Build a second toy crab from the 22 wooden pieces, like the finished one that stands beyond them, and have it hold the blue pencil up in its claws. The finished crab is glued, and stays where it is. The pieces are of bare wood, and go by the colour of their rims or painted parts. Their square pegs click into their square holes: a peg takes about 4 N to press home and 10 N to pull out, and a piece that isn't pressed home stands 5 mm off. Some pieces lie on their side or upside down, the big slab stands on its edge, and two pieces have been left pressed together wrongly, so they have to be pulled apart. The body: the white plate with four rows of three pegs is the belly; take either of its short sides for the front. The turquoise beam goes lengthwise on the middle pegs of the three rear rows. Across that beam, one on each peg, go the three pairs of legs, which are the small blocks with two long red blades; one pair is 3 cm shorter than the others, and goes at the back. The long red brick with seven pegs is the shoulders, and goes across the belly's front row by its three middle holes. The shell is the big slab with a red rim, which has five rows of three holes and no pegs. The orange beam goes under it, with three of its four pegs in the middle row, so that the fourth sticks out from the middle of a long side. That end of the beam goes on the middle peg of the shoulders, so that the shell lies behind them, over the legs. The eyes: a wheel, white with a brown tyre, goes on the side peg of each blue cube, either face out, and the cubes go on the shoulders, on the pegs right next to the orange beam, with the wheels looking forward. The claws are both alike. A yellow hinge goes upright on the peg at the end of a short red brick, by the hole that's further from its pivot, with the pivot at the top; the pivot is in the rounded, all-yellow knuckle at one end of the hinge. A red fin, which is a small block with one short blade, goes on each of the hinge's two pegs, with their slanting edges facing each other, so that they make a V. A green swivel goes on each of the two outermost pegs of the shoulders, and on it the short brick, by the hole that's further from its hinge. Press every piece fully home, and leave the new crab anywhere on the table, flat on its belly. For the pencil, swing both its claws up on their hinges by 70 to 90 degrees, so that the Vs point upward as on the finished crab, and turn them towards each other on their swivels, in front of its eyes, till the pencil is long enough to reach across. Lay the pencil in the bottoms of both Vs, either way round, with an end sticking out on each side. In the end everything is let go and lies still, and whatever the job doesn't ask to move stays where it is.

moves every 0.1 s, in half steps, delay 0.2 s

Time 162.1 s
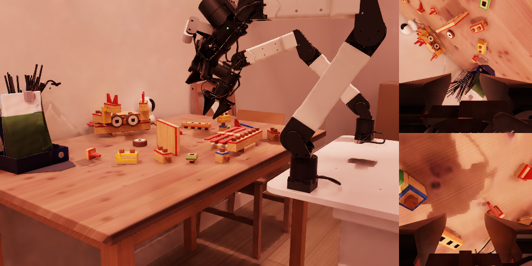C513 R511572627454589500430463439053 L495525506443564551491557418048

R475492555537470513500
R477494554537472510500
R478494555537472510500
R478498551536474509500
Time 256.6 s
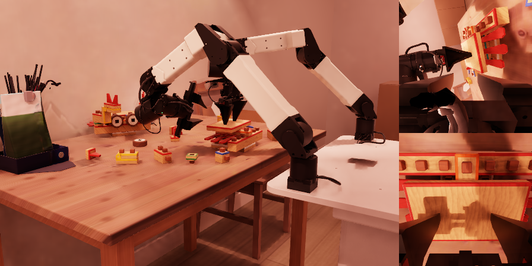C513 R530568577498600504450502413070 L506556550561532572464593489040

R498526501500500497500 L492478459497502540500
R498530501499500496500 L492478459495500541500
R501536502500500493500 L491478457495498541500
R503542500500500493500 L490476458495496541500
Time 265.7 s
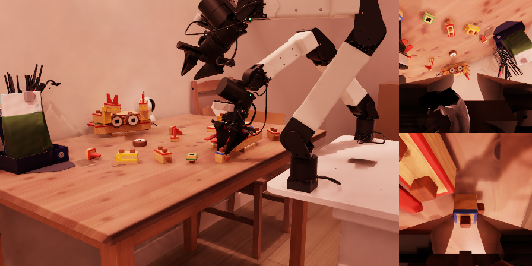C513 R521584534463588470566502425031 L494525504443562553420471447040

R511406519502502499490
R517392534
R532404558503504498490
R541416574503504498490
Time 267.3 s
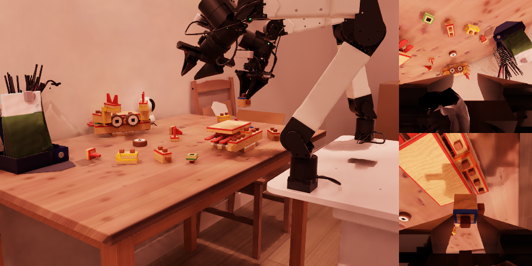C513 R542546572464591478557503418031 L494525504443562553420471447040

R540486565
R525488538
R527496534500500500490
R534500547
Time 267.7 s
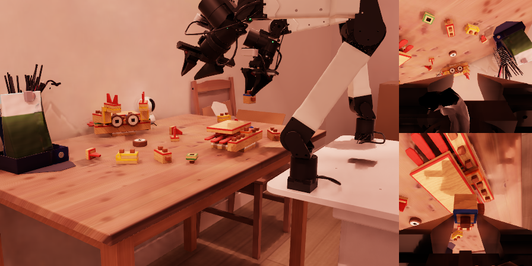C513 R548545582464591479555502416031 L494525504443562553420471447040

R539498563498504501490
R526496536
R526500533
R533506545497500502490
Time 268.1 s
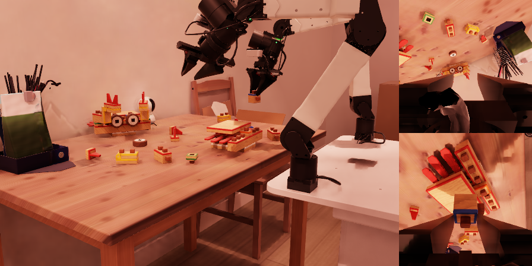C513 R553546592464591480552502414031 L494525504443562553420471447040

R537510562500504503490
R522504534
R519506533
R526514543498500504490
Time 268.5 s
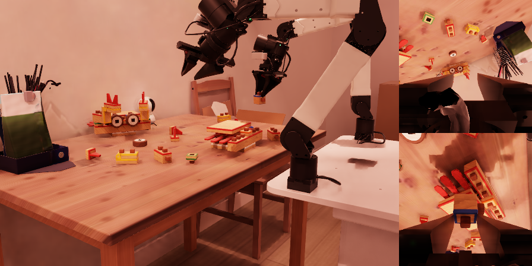C513 R559549601463591481549501413031 L494525504443562553420471447040

R534522557
R519510533
R518512532499500506490
R524522540496502505490
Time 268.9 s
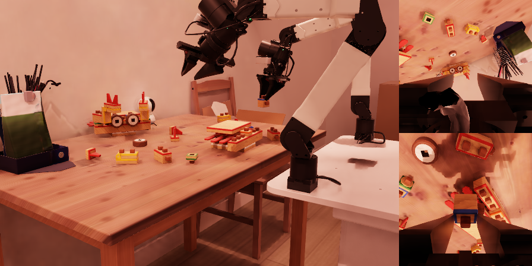C513 R565553611463591481547501412031 L494525504443562553420471447040

R530530552
R516514528
R514522527499498506490
R519532536497500507490
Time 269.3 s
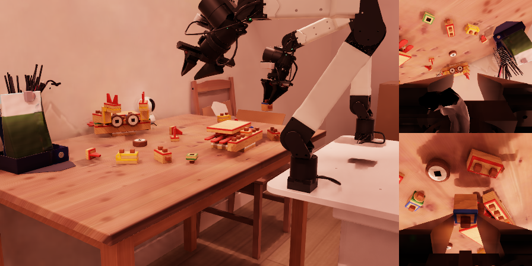C513 R569558618462590481545501411031 L494525504443562553420471447040

R525542548499502506490
R513524525
R508526519499498506490
R510534520
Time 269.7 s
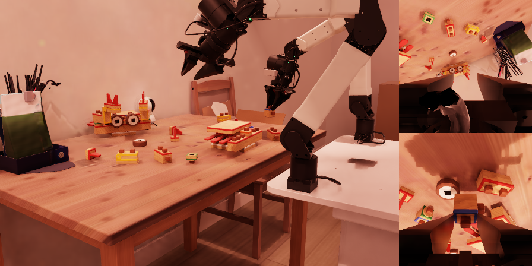C513 R574566626460590482543501410031 L494525504443562553420471447040

R512540523498502504490
R507530517
R503512508
R500510503
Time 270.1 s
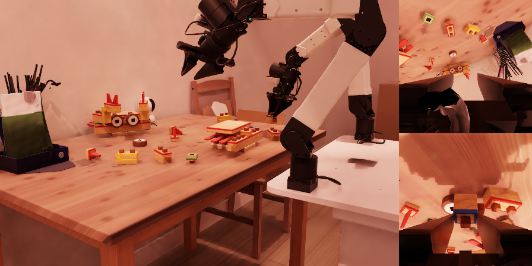C513 R576573631459589482541501409031 L494525504443562553420471447040

R500514500
R502516499
R500512500
R499510498
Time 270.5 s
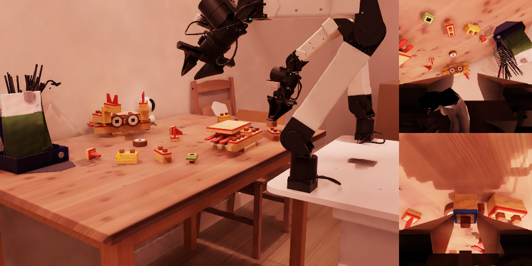C513 R577577632458589482542502409031 L494525504443562553420471447040

R499510498
R500510497
R500508497
hold
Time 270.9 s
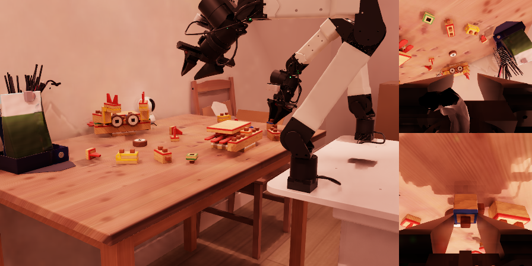C513 R577580632458589483542502409031 L494525504443562553420471447040

R498498497
R499496496
R499496496
R499494496
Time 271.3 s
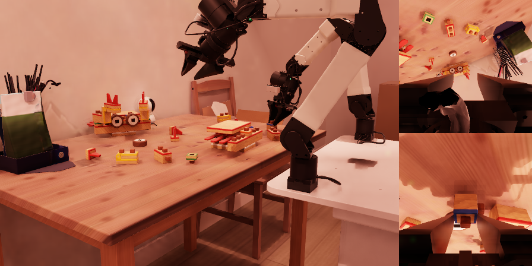C513 R577581632458589483542502409031 L494525504443562553420471447040

R499494496
R499496496
R500496497
hold
hold
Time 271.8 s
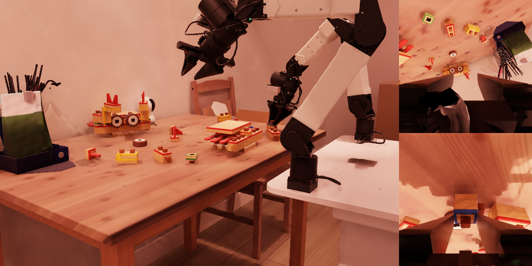C513 R577581632458589481542501409031 L494525504443562553420471447040

hold
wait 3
R500512503
R496524505
R498526504
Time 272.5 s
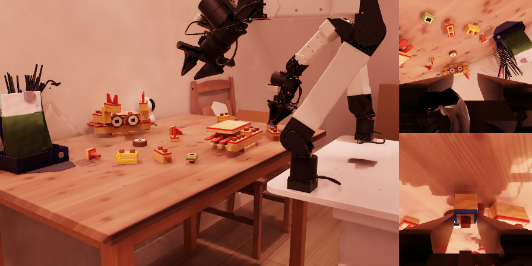C513 R577580632457588481542501409031 L494525504443562553420471447040

R500520503
R498512501502500499516
R500508500502500499516
R502506499500500500511
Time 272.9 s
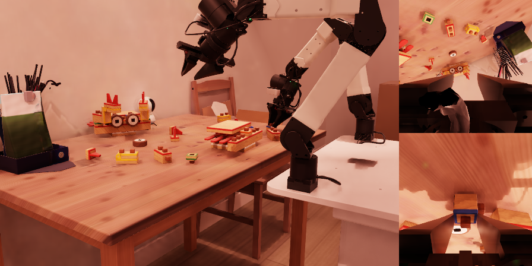C513 R576584633457588481542501409033 L494525504443562553420471447040

R502506499
R502504499
hold
hold
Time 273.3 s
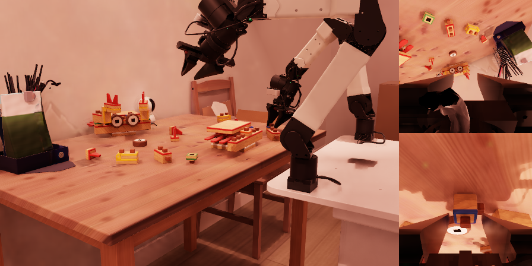C513 R576584633457588481542502409045 L494525504443562553420471447040

R512478506500502497500
R524454512499504496500
R520458508492516489500
R513480501486526481500
R508494497484534477509
R503496498485536476509
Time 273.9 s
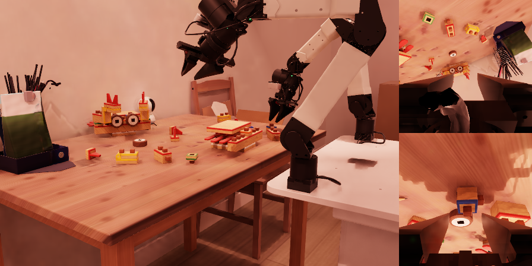C513 R578578634459589482537498407045 L494525504443562553420471447040

R502498499485538476500
R502498499487538475500
R502498499487540475500
R502498499488540474500
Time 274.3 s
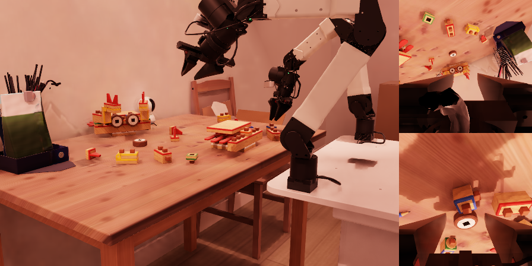C513 R578576633467592481515486402054 L494525504443562553420471447040

R502498499490540475500
R502498499492540476500
R503498500492540476500
R503496500492540476500
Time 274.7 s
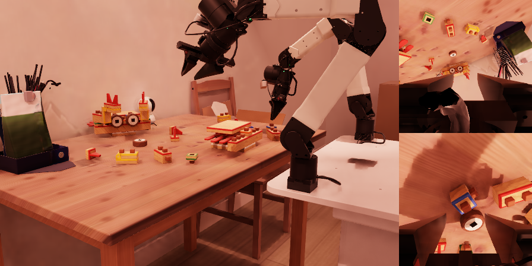C513 R577574632476595482486478403054 L494525504443562553420471447040

R503496500495542476500
R503496500497542475500
R503498500498542477500
R503498500498542477500
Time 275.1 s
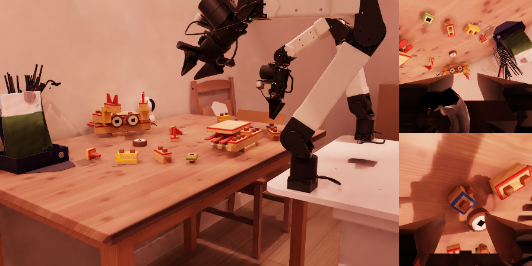C513 R576573631484597482463477410054 L494525504443562553420471447040

R503496500501542477500
R504496502501540477500
R502496503504542478500
R502496503504542478500
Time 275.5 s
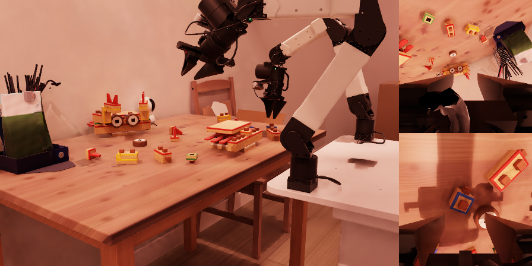C513 R575572630493598484436483425054 L494525504443562553420471447040

R504496502506542478500
R505498504506542478500
R505506504508540480500
R506512501509536481500
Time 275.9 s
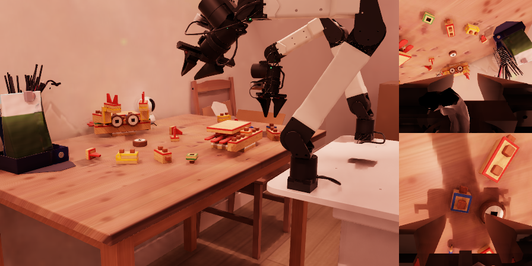C513 R573571629499599486420491441054 L494525504443562553420471447040

R507508503508522487500
R506502505505510494500
R506500508505504496500
R505500506
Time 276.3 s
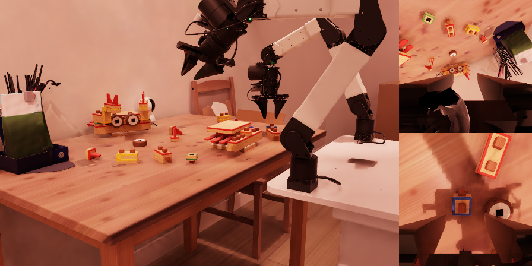C513 R572572629505599487410499456054 L494525504443562553420471447040

R505500506
R505500506
R504500505
hold
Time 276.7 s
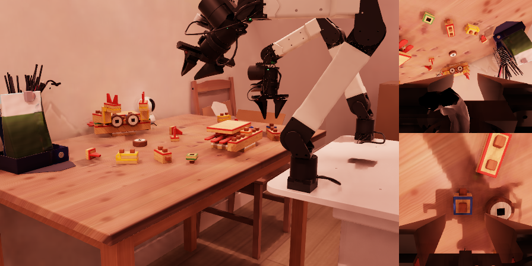C513 R573573629505599489410500457054 L494525504443562553420471447040

hold
hold
hold
R500522497
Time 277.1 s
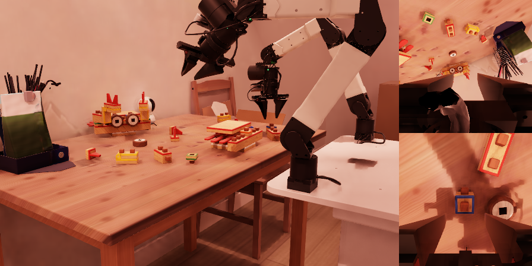C513 R573573630506599489410501457054 L494525504443562553420471447040

R502544496
R501550494
R498542497
R496528501
R496518501
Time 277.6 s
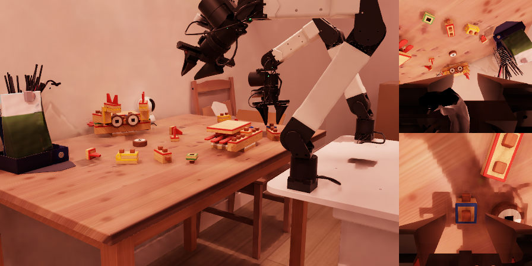C513 R574580628506599489410501457054 L494525504443562553420471447040

R497510500
R500506500
R502506499499502498465
R502504499499500498465
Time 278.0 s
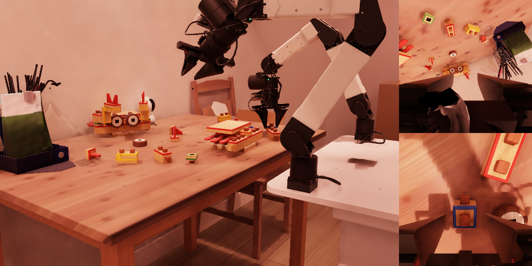C513 R573582629506599490410501457054 L494525504443562553420471447040

R500502500500500500479
R500502500500500500489
R500502500500500500489
R500502500500500500489
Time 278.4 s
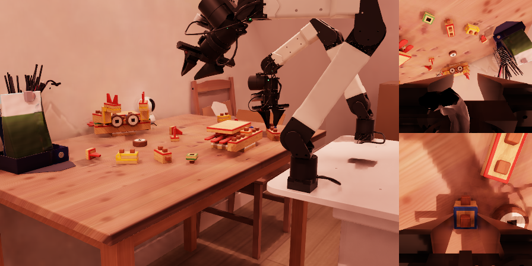C513 R573583628506599489410501457031 L494525504443562553420471447040

R499470498
R497440500
R496442498495494514490
R496462495489486525490
R491480494486480532490
R485482496490478537490
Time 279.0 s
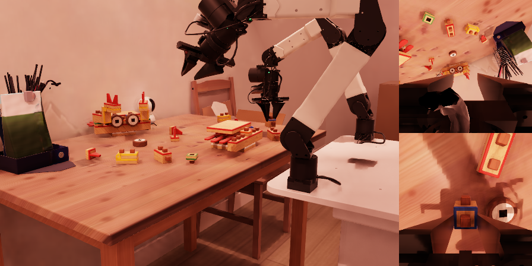C513 R573575629502599488410496456031 L494525504443562553420471447040

R480482497492478540490
R482484498495478541490
R480486497497476540490
R479484498498476541490
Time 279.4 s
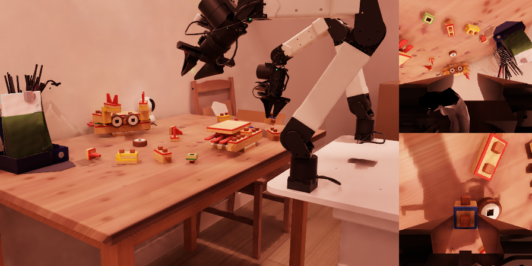C513 R573572628483597480419475447031 L494525504443562553420471447040

R479484498499476543490
R480484500502476543490
R480484500503476542490
R480484500506476543490
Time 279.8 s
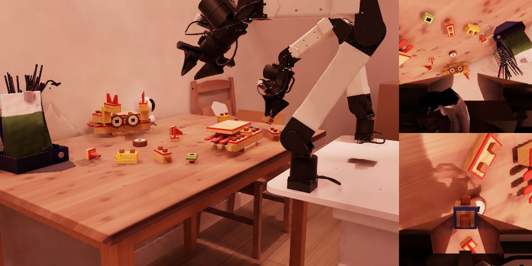C513 R571572628462589474437455437031 L494525504443562553420471447040

R479484498506476543490
R479484498509476543490
R480484500510476545490
R480484500512476543490
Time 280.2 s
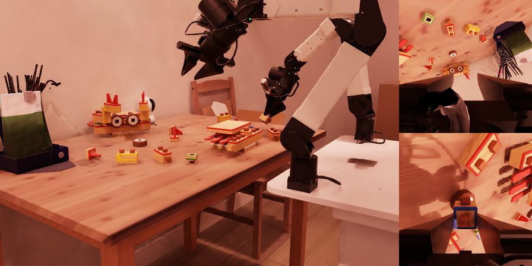C513 R570572628448580471454445430031 L494525504443562553420471447040

R480484500512476543490
R482484498513478542490
R484488499513478542490
R484488499514478544490
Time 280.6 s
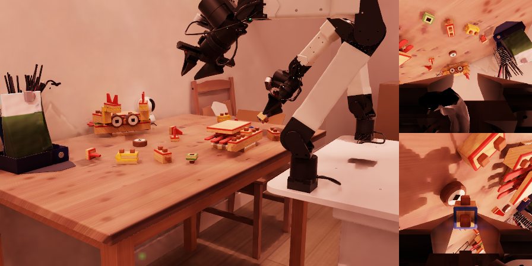C513 R568572628434568468477441422031 L494525504443562553420471447040

R484488499516478543490
R483486497519478543490
R486486498519478543490
R488488497519478543490
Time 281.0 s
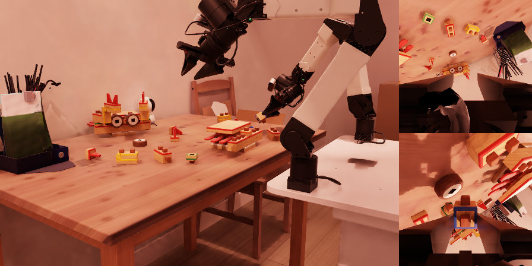C513 R566573628424555464500446416031 L494525504443562553420471447040

R488488497520480542490
R488488497520480542490
R490490497520480542490
R492492496520480542490
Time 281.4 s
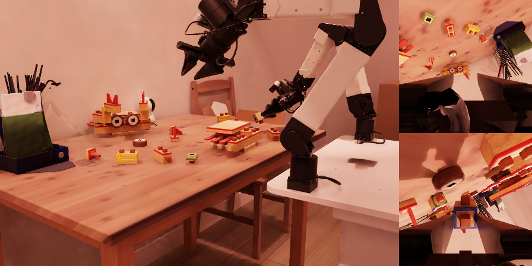C513 R563574629417539460523460411031 L494525504443562553420471447040

R492492496522480541490
R492492496522482541490
R494494495522482541490
R495496496524482540490
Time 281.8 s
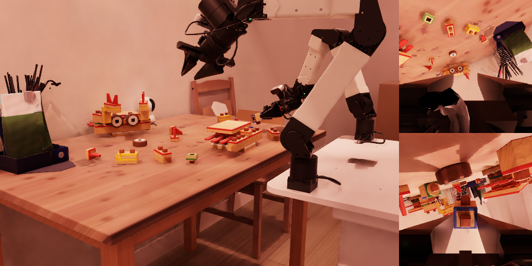C513 R561575629414526456539478411031 L494525504443562553420471447040

R498500497517486530490
R499502498511490519490
R500502497508492514490
R501506494507492513490
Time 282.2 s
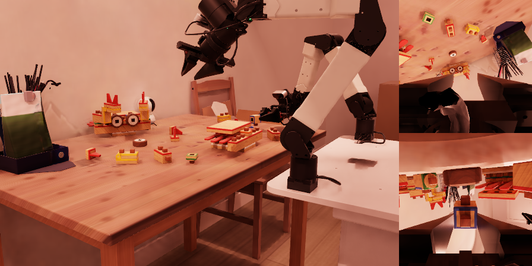C513 R559577629414517452548493412031 L494525504443562553420471447040

R501508494505494514490
R502502496503494510490
R502492496503496508490
R503492493501496504490
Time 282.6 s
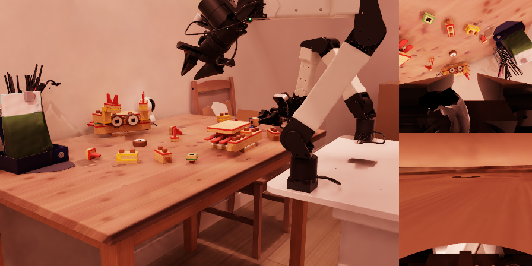C513 R559580630414515451550499413031 L494525504443562553420471447040

R504492495
R502492496
R502492496
R502494496
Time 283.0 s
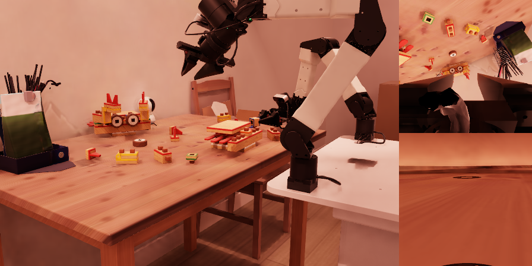C513 R559580630414514451550500413031 L494525504443562553420471447040

R500496497
hold
hold
hold
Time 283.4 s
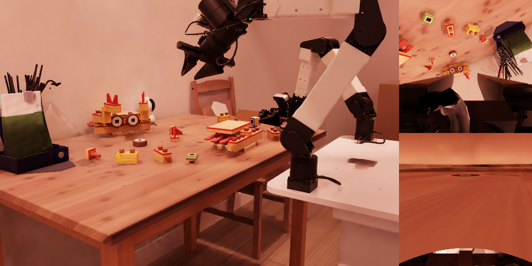C513 R559579629415513450551501414031 L494525504443562553420471447040

hold
R500504500
R500508500
R500510500
R500512500
R500510500
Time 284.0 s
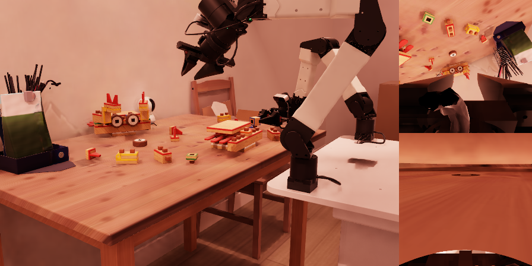C513 R559580629415513449551501414031 L494525504443562553420471447040

R500508500
R500508500
R500508500
R500508500
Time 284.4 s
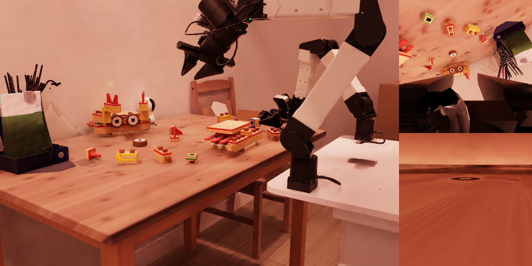C513 R559581629415513449551501414031 L494525504443562553420471447040

R501508502
R500510500
R500512500
R500512500
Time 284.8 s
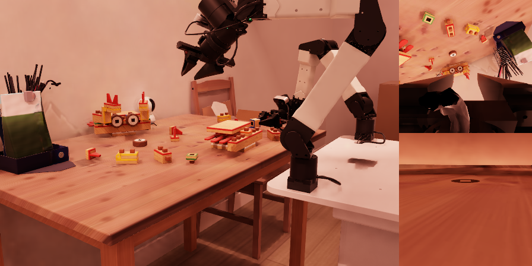C513 R559581629415513449551502414031 L494525504443562553420471447040

R498512501
R500516503496502495490
R500520503495502494490
R501520502495504494490
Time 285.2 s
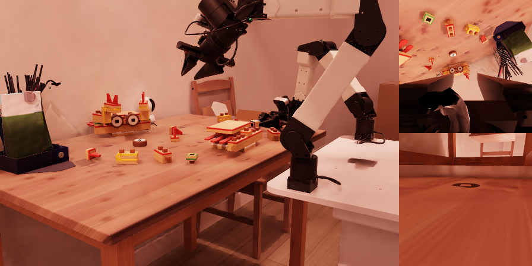C513 R559583629415513449551502414031 L494525504443562553420471447040

R501518502497504492490
R500518503497506492490
R500518503496506491490
R501516504497506492490
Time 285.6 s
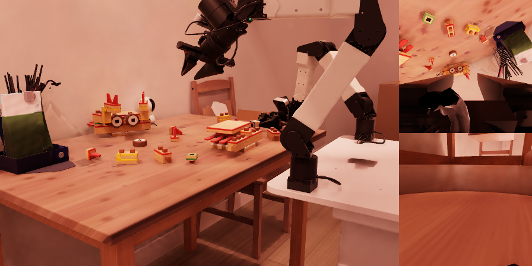C513 R559583629415512449552502415031 L494525504443562553420471447040

R501518504497506492490
R500514503497504492490
R500512503498504494490
R501508502
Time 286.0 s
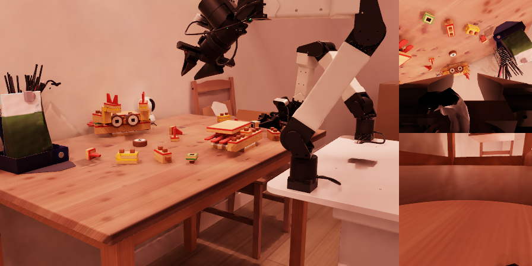C513 R559584629415512449551501414031 L494525504443562553420471447040

R500506503
R500506503
R500506503
R500506503
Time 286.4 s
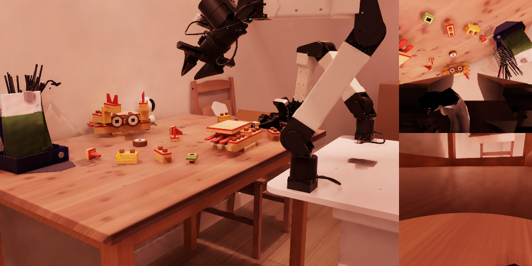C513 R559584629415513449551500414031 L494525504443562553420471447040

R500504503
R500504503
R500506503
R500506503
R500504503
R500504503
R500506503
R500508503
R500508503
R500508503
R498502501502500499490
R498498501502498503490
R498468497
R497436492501500502490
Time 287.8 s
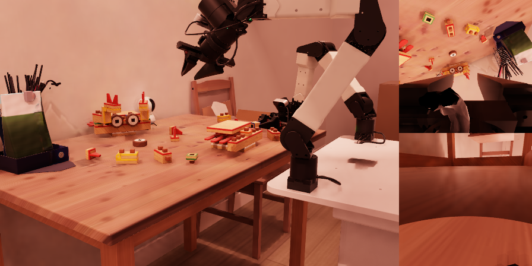C513 R559584629415512449552500414031 L494525504443562553420471447040

R496430481492498489490
R495430469485494483490
R495446459479494478490
R492450459479494478490
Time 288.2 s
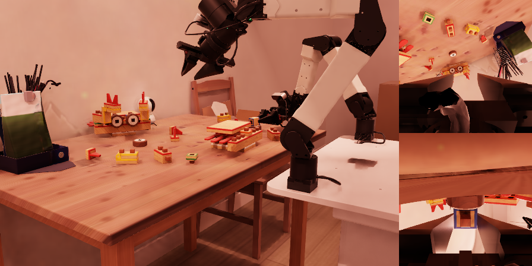C513 R559578627415523453545487412031 L494525504443562553420471447040

R491450460481496477490
R488446459481496477490
R486448461482498478490
R486448461484498477490
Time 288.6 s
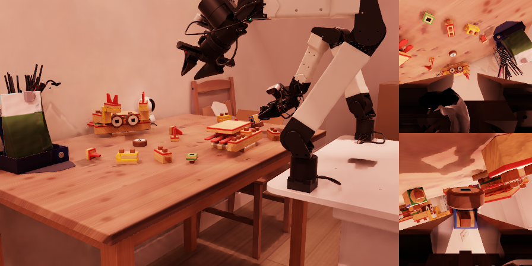C513 R559574620421537451537466414031 L494525504443562553420471447040

R486448461485500476490
R485448459485500476490
R482448458487502475490
R482448458487502475490
